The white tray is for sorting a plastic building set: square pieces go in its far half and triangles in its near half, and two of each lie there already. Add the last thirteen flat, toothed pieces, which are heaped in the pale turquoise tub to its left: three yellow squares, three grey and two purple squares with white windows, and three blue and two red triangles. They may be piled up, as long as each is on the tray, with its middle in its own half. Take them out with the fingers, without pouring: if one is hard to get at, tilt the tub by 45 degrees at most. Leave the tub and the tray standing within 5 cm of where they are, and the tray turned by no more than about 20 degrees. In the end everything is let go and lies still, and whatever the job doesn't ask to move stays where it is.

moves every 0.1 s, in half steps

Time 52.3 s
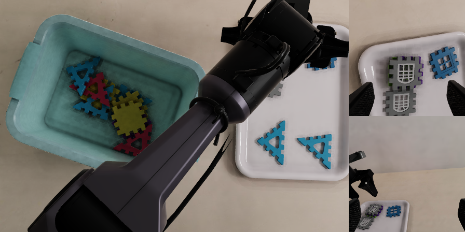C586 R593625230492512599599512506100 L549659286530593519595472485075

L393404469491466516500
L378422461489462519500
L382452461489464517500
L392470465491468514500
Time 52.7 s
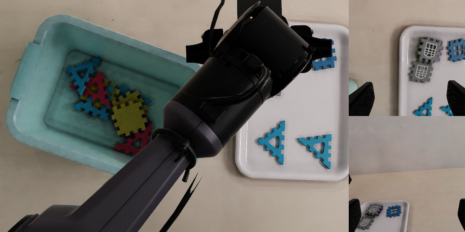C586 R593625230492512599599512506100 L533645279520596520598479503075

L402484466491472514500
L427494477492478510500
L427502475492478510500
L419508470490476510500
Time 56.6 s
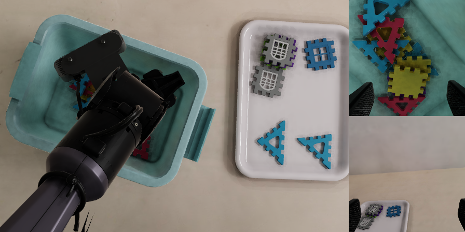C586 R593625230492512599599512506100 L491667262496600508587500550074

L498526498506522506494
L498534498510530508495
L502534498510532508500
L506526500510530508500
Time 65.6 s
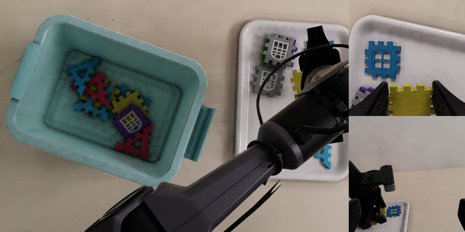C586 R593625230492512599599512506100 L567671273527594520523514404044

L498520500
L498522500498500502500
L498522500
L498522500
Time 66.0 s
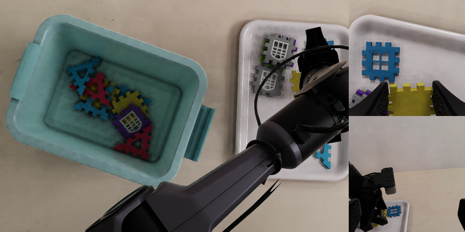C586 R593625230492512599599512506100 L567673273527594520522514404044

L496526498
L496524498
L496522498
L496518498
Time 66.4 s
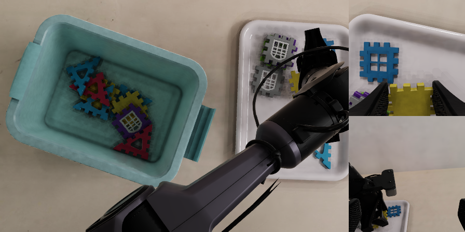C586 R593625230492512599599512506100 L567674273527594520522514404044

L494516498
L494514498
L496514498
L496510500
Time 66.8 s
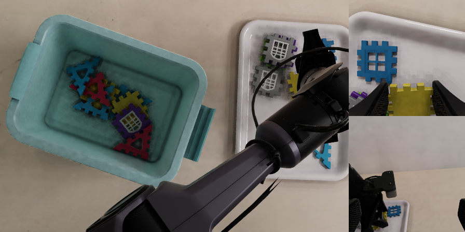C586 R593625230492512599599512506100 L567675273527594519522513403044

L496508500
L498504500
hold
hold
hold
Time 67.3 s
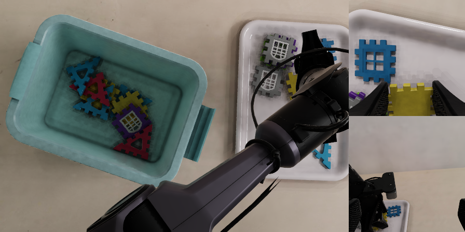C586 R593625230492512599599512506100 L567676272526595519522513403044

L498500500500500502532
L498500500500500502532
L500500500500500502522
hold
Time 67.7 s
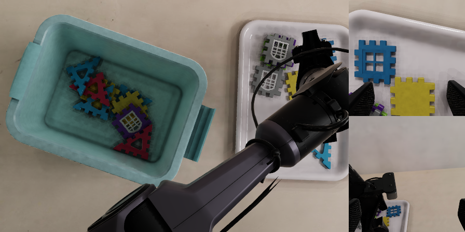C586 R593625230492512599599512506100 L567676273526595519522513403075

hold
hold
hold
L470464503498494500500
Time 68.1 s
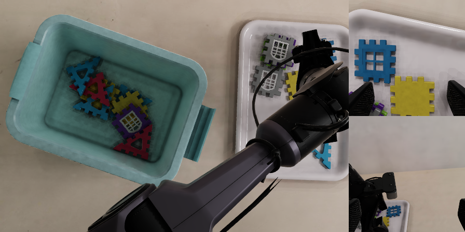C586 R593625230492512599599512506100 L567676272526595519522513403076

L442428507498488500500
L412408512498476498500
L397400523498466494500
L399420525498464492500
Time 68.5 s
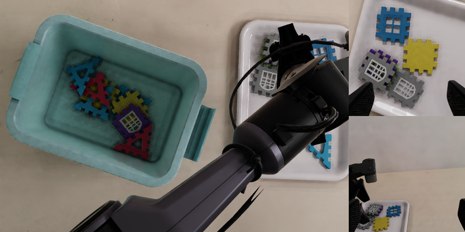C586 R593625230492512599599512506100 L553663272522596518533510406076

L409440520498468492500
L417452518500470492500
L448468512500480494500
L448468510500480494500
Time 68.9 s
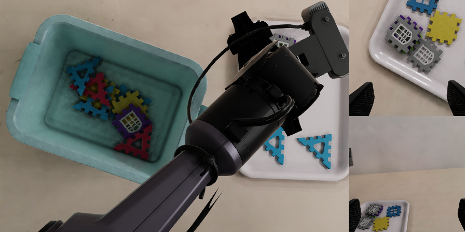C586 R593625230492512599599512506100 L540656274521596520546509412076

L440466509500478494500
L424462507500472494500
L444470510500478494500
L442472511500478494500
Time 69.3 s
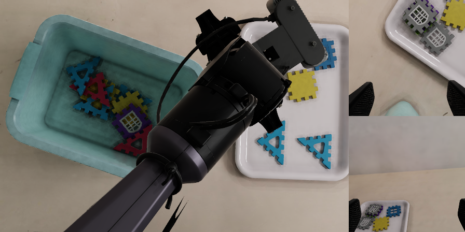C586 R593625230492512599599512506100 L530651275519596521556507417076

L432474509500478494500
L420470506500474494500
L442474507500480494500
L444476504500480494500
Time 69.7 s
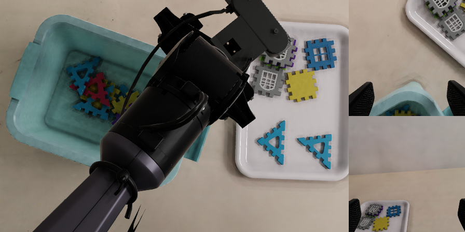C586 R593625230492512599599512506100 L519647275517596522564506424076

L436478501500478494500
L422476497498474494500
L442480503500480494500
L440482503500480494500
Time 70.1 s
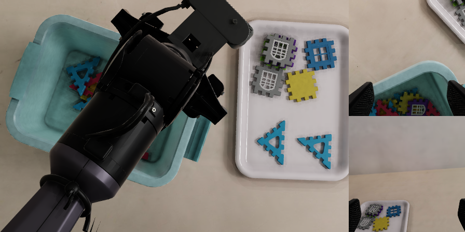C586 R593625230492512599599512506100 L508644275516596523572505431076

L432484497498478494500
L420482494498476494500
L442486499500480494500
L440488497500480494500
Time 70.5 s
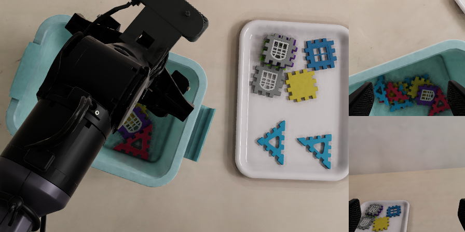C586 R593625230492512599599512506100 L497641274514596524579503438076

L432492493498480494500
L420490492498476494500
L440492497500482496500
L440496495500484496500
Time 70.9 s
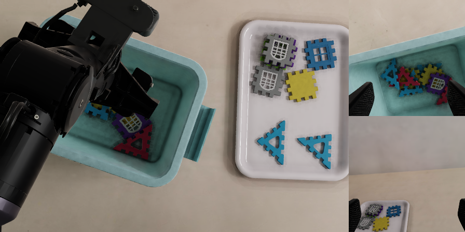C586 R593625230492512599599512506100 L486640273513596524585502448076

L434500491498482496500
L428502491498480496500
L424504491500480496500
L426508491500480496500
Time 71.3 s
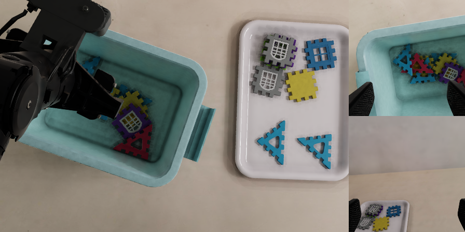C586 R593625230492512599599512506100 L474641271511597523590500457076

L432512493500484496500
L440514495502486496500
L448520496502488496500
L452522498504488498500
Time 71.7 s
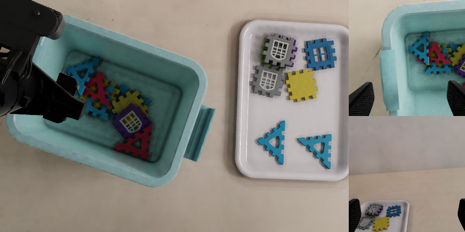C586 R593625230492512599599512506100 L464644269510597522593499464076

L458528500504492498500
L464532500504494498500
L476524501504496498500
L490524506504496498500
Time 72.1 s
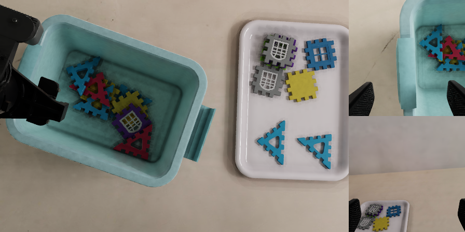C586 R593625230492512599599512506100 L458648269509597523594499466076

L498524510
L501528512
L500526508
L502524508
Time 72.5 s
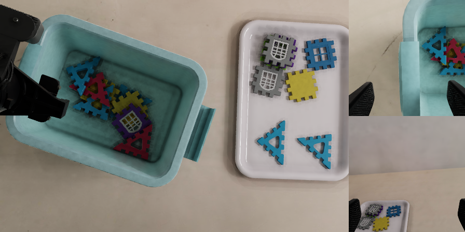C586 R593625230492512599599512506100 L458651270509597524594499467076

L502522506
L502522508
L502524506
L504522506
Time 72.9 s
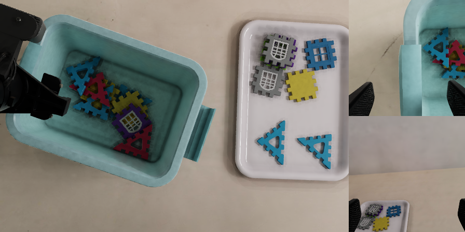C586 R593625230492512599599512506100 L458654271509597524594499467076

L504516504
L504510504
L504508502
L504508502
L504508502
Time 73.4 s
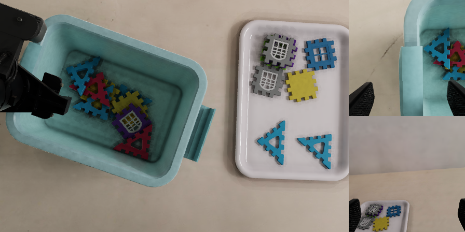C586 R593625230492512599599512506100 L458655271509597524594499467076

L504506502
L502506502
hold
hold
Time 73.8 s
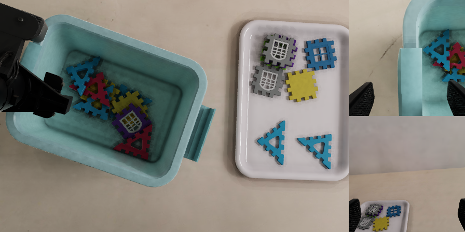C586 R593625230492512599599512506100 L458655271510597524595498468076

hold
hold
hold
L500500500500500500460
L500500500500500500460
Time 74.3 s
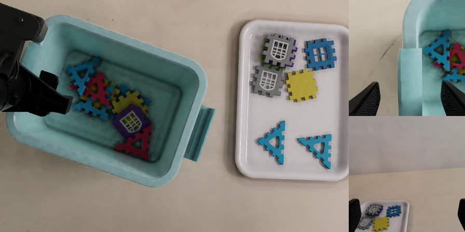C586 R593625230492512599599512506100 L458655271510597524595498468053

L500500500500500500460
L500500500500500500460
L500500498500500500469
L500500498500500500481
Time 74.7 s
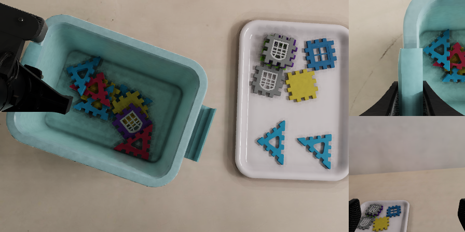C586 R593625230492512599599512506100 L458655271510597524595498468020

L500500500500500500481
L500500500500500500481
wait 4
L504492498502500504490
L508486496502500508490
L524456491507500522490
L535430484514500537490
L545414480516500547490
